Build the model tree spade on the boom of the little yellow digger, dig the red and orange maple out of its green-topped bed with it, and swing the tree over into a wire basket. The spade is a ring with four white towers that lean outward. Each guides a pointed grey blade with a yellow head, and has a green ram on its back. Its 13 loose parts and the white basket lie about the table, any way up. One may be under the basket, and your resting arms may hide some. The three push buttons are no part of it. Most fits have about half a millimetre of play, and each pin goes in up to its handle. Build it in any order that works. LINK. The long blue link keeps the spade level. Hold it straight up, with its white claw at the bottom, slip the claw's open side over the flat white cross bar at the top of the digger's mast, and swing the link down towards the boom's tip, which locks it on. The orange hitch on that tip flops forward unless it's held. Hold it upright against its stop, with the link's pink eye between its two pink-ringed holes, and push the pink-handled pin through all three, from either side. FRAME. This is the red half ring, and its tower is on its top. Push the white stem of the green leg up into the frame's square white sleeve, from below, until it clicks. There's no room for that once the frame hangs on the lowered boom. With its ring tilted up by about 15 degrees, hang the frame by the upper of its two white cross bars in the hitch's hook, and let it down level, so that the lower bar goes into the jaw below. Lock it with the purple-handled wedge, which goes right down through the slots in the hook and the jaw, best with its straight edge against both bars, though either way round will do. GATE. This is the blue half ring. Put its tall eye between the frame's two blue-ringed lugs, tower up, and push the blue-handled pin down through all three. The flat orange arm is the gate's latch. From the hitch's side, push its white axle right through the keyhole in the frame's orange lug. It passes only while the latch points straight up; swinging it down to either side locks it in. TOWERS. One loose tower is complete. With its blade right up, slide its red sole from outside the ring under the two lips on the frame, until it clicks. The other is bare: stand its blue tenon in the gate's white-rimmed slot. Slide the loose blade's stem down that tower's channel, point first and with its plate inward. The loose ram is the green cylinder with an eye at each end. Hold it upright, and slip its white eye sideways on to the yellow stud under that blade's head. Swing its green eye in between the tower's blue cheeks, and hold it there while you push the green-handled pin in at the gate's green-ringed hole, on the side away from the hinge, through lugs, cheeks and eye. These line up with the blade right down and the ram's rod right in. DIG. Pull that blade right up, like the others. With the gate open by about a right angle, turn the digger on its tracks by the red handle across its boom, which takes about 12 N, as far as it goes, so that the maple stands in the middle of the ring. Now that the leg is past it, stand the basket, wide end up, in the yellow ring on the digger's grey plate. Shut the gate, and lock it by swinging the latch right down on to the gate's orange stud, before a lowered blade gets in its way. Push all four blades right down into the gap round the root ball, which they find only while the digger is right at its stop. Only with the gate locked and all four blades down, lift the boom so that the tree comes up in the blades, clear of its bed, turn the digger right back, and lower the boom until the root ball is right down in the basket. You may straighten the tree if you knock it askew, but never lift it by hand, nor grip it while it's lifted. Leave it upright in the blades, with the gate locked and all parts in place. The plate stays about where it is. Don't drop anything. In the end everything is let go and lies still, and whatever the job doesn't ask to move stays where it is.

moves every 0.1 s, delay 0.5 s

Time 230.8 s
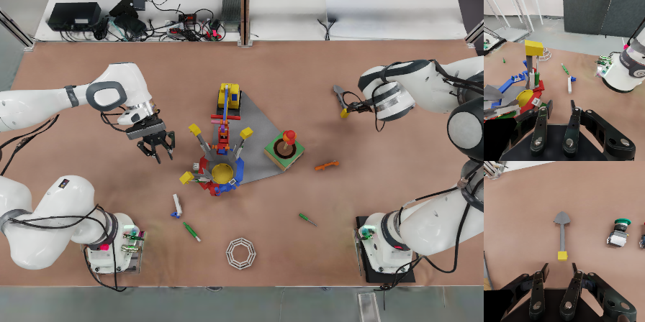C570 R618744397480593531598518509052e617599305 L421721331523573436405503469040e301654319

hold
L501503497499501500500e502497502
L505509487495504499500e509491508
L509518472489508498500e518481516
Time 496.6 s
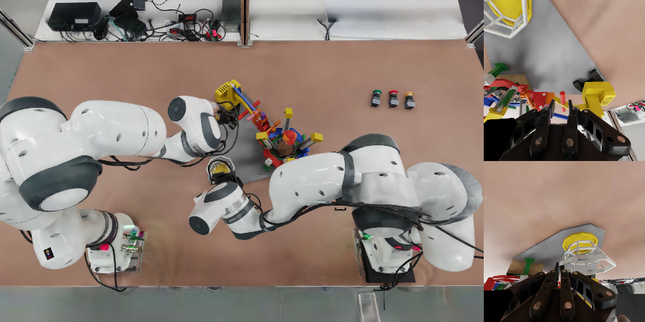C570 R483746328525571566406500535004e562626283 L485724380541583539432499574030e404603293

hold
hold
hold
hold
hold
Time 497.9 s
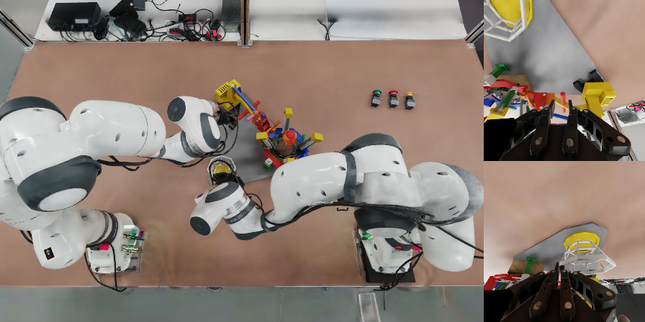C570 R484746328526570566406501535004e563626283 L485724380541583538433499574030e404603293

R494517500
R494517500
R494517500
R493514500
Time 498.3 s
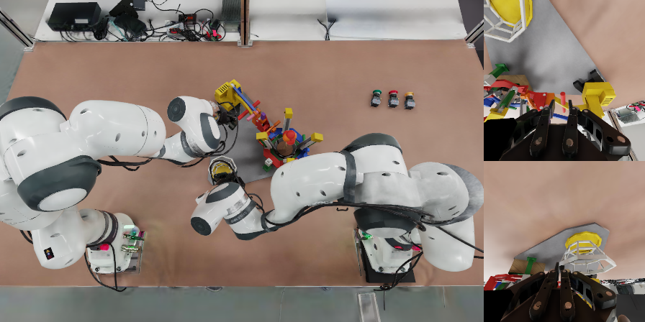C570 R485746328526570566406502535004e562626283 L485724380541583538433499574030e404603293

R500500500500500500496
hold
hold
hold
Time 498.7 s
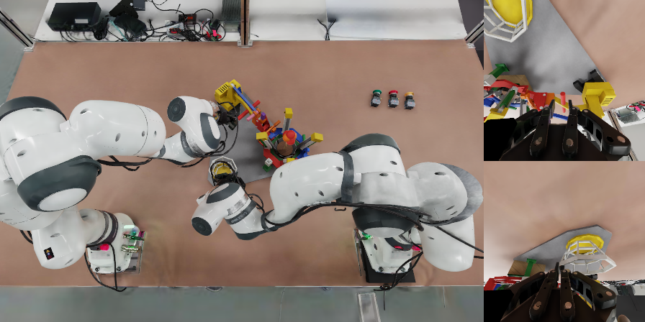C570 R485748328526570566406502535004e562627283 L485724380541583538433499574030e404603293

R498500500
R496500500499500501496
R494500500
R492501500
R493504500
R493507500
R493509500
R493512500
R493512500
R493512500
R493511500
R493511500
R493511500
R493511499
R494511499
R495511498
R496509498
R497508499
R498508498
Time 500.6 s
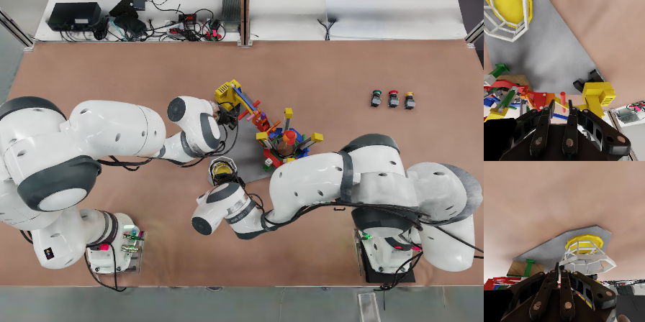C570 R485748329526570566406501535004e562627283 L485724380541583538433499574030e404603293

R498508498
R498508498
R498506496
R498504494
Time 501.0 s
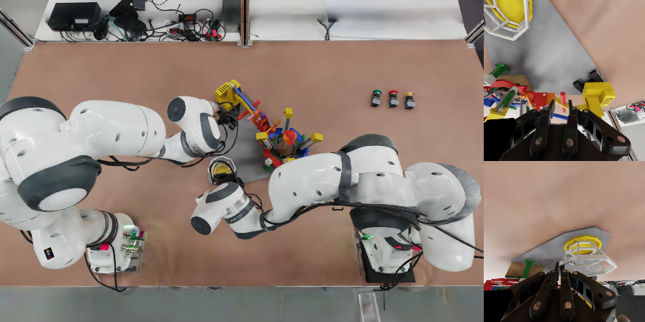C570 R484749329525570566406501535004e561628283 L485724380541583538433499574030e404603293

R498503494498500500496
R498502493
R498502492
R497502491
R497503491
R498503492497500499496
R498502493497501499496
R498503494496501499496
R499503495496501499496
R499504496495501499496
R499505497495501499496
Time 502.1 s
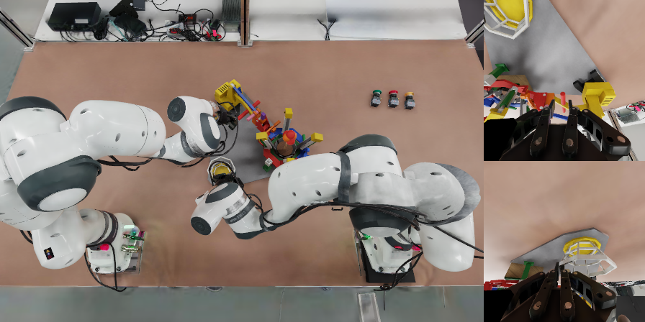C570 R484750328525571566406501534004e561628283 L485724380541583538433499574030e404603293

R500506498495500499496
R500506498495500499496
R500506498495500499496
R500506498495500499496
R500506498495500499496
R500506498495500499496
R499506498495500499496
R499506498495500499496
R499506498495500499496
R500504499497500499496 L504506504
R500501499499500500496 L507513507
R500501500499500500514 L510520511499499500500
R500501500500500500514 L513524515
R500500500500500500514 L512522516
L512521516
R500496500 L511518514
R499494501 L510516513
R499493501 L508513512
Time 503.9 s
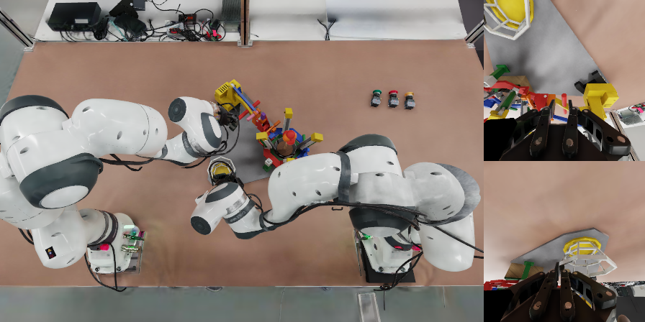C570 R483750328525571566406501534014e561628283 L486727380541583537433500574030e405604295

R500494500 L508512512
R502495500 L507511511
R503496500 L507511511
R503496500 L506512511
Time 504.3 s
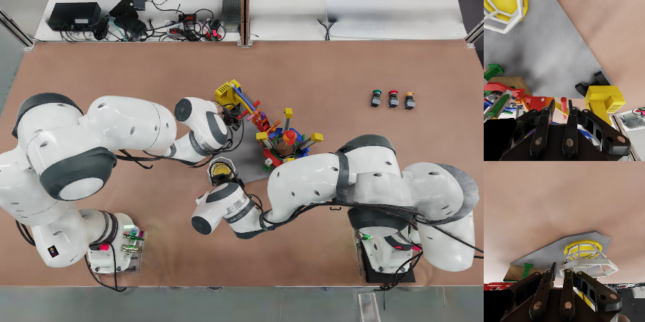C570 R483751328525572565406501534018e561629283 L489732382541584536433501574030e408608299

R503496500 L505510509
R503496500 L504508508
R502497499 L503505507
R502498499 L502504506
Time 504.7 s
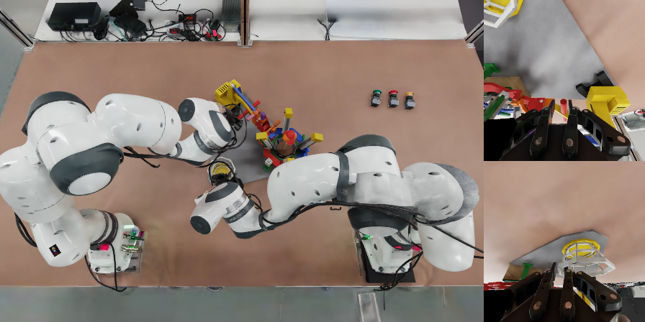C570 R483751328524572565406501534018e561629283 L490735384541584537433501574030e410610301

R502499498 L501503506
R502499498 L501503506
R502500498 L501503505
R502500499 L501503504
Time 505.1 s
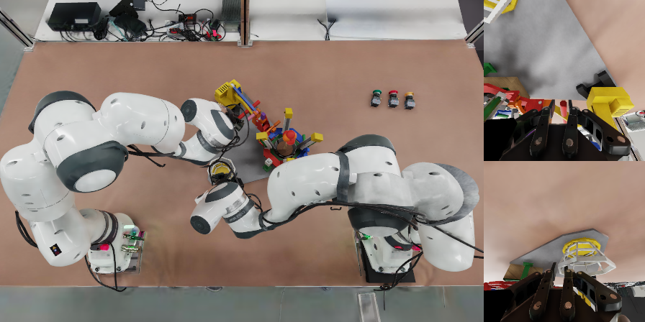C570 R483750329525571566406501535018e561628283 L491736384541583537433501574030e411612303

R502500499 L501503502
hold
hold
hold
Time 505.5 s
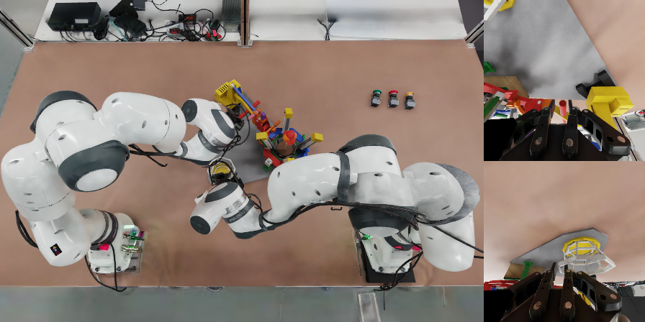C570 R483750328525571566406501535018e561628283 L491737385541583537432500574030e412612303

L500498499
L499498499
L499498499
L499498499
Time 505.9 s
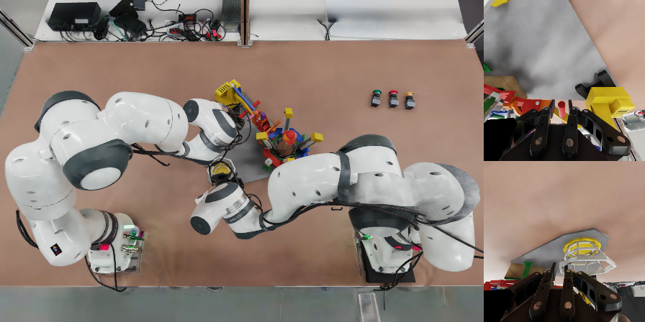C570 R484750328525571566406501535018e561628283 L492738386540583538432500573029e413613304

L499498499
L499498499
L499498499
L499498499
L499498499
L499498499
L499498499
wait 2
L499501499
L498501498
L498501498
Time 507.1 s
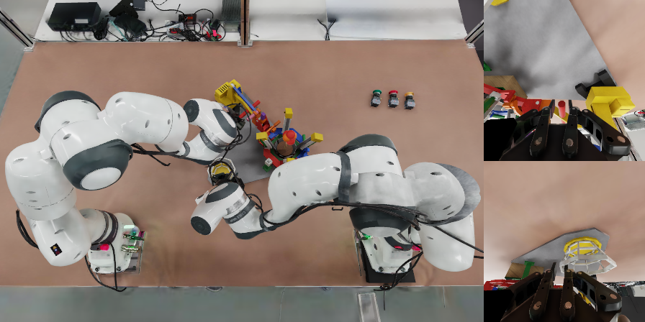C570 R484750328525571566406501534018e561628283 L492737386541583538432500573029e413613304

hold
hold
hold
hold
hold
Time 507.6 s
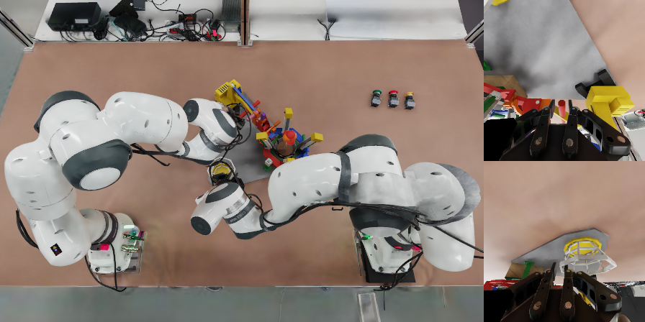C570 R484750328525571566406501534018e561628283 L491737386540583538432500573029e412613304

hold
hold
R498495495 L502502501
R496490490 L502503501
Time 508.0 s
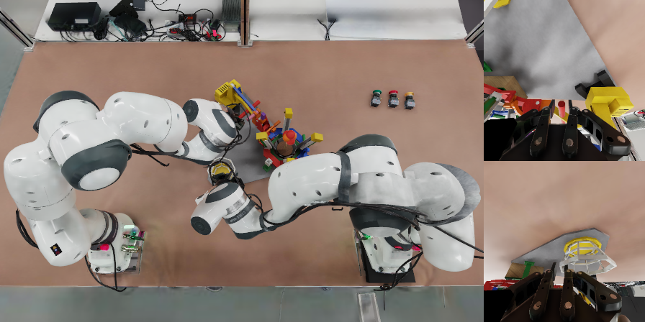C570 R484750328525571566406501534018e561628283 L491737386540583538432500573029e412613304

R494483484 L502503501
R493477480 L502503501
R496472476502500499500 L502503501500500500471
R500470474503499499500 L502502501500500500471
R509470470508495498500 L502502501500500500473
R517470467512492498500 L501501501500500500485
R525469467517488498540 L501501501500500500484
R529468467519486499540 L501501501500500500484
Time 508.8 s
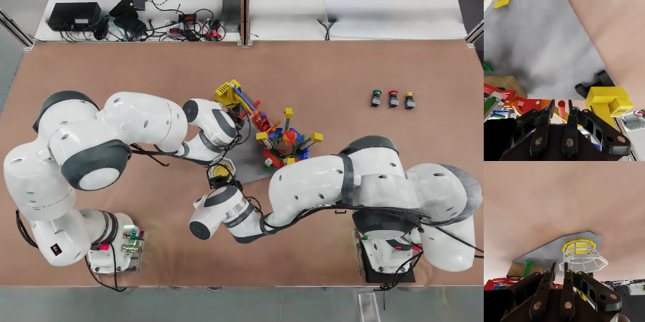C570 R481745323522571567405500532018e562626281 L491737386540583538432500573028e412613304

R531467468521485499540 L502497502500500499490
R531466469521484499540 L503492502500500498490
R531467471522484499540 L504488503500500497490
R530468472522483500530 L505483504500500496490
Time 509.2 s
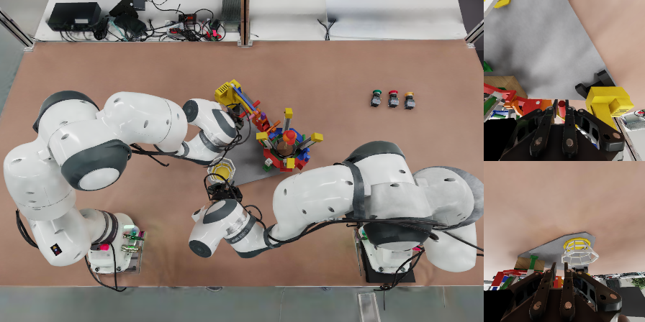C570 R481738314518565574403498525019e564622275 L491737386540583538432500573016e412613304

R529470474522483500519 L507479504499500495490
R528472475522483500507 L508474505499500494490
R526474478521484500500 L509469505499499493490
R523476479520485500500 L510465506500499492490
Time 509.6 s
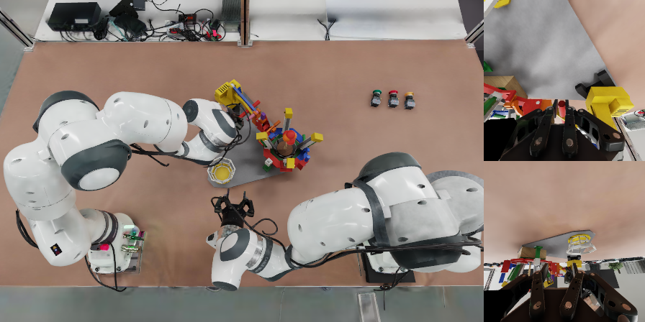C570 R488731302505548588400495508066e569616266 L491737386540583538432500573016e412613304

R519479484517488500500 L511461507499499491490
R514481488513490500500 L512457507499499490490
R508485494509494500500 L512453508498499489490
R504487499505496500500 L512451508497499488490
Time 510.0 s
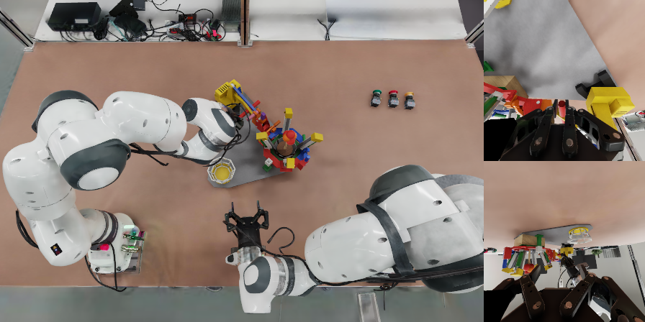C570 R496724293489529595401495490084e573613259 L491737386542583536432502574016e412612304

R502488501503498500500 L513448508497499488490
R501489502 L513446509497499487490
R501490502 L513445509497499487490
R501491502 L514443510497499487490
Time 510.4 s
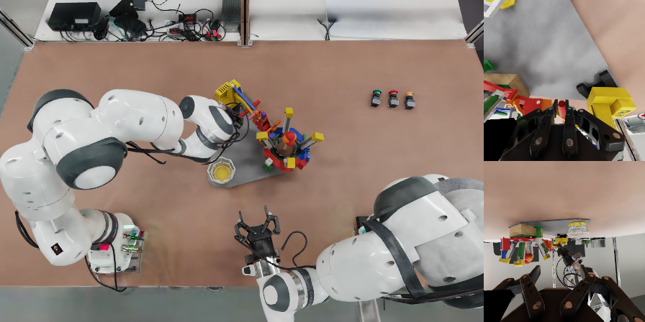C570 R500722288478516596402498478084e574612255 L491736386544583534432506574016e410611304

R501493501 L514441510498499487490
R501495501 L514440511498499487490
R500497500 L514438511498499487490
L514436511498499486490
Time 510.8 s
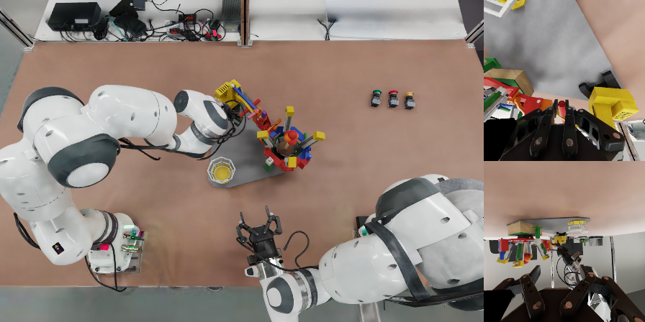C570 R501720288477514596403498477084e575611254 L491733385550582528433515573016e407609304

L515434512498499486490
L515433512498499486490
L515436512500499488490
L515436512499499488490
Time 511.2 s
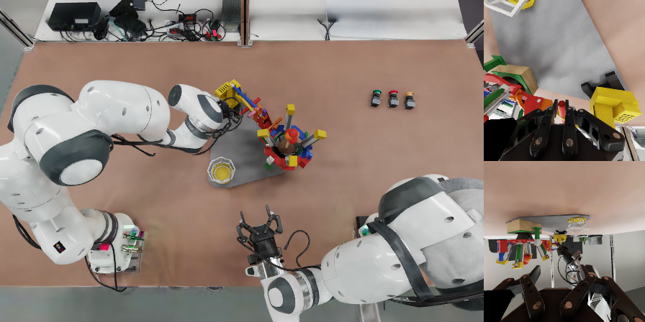C570 R501719289476513596403498476084e576611254 L491731385554581524434523572016e404607304

L515436512499499488490
L515435512498499487490
L514434512497499487490
L514434512497499487490
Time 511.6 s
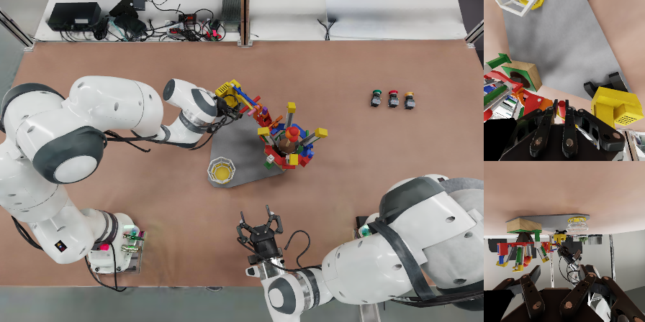C570 R501718288476513596403498476084e576611254 L491729386560578518436533570016e401606305

L514434512498499487490
L515436511500499489490
L515438511501499490490
L515440511502499491490
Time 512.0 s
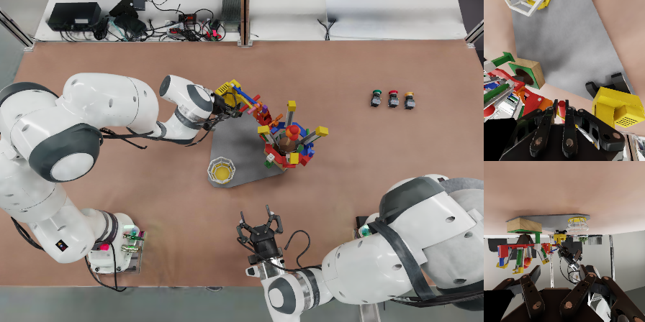C570 R501718288476513596403499476084e576611254 L491727386563576514438539568016e399605305

L516440511503498492490
L516441511503498492490
L516441511503498492490
L516442510503499492490
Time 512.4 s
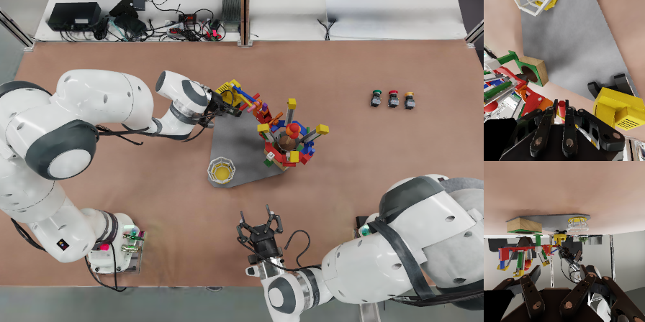C570 R501718289476513596403499476084e576611255 L491725386566574511439544566016e398605306

R500500500 L500500500500500500490
hold
L501504499
L501504499
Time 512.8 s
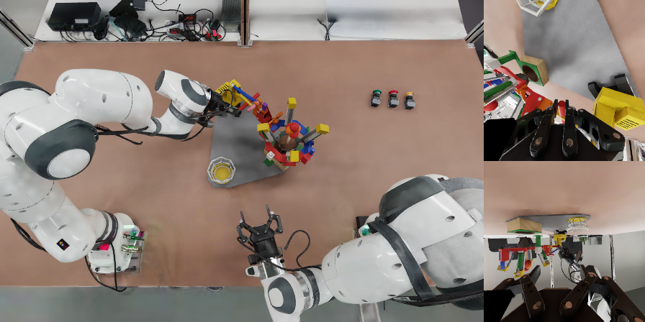C570 R501718289476513596403499476084e576611255 L490725387566574511439545565016e398604306

L498501499
L494498499501502500490
L491494500
L487491500502503500490
L484488500503504500490
L480484500503505500490
L474482500504508500490
L469479501504510499490
L464477502504513499490
